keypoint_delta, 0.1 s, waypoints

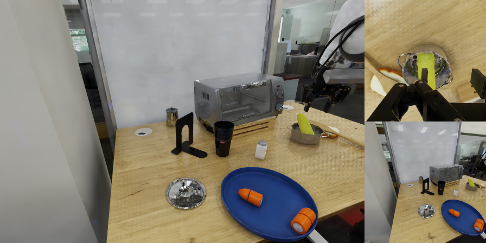R 485 250 614, 3 98 20, -98 0 20, 62. Camera 422, -2 41 91, 100 4 0

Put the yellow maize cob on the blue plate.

R521511533508499497500500506
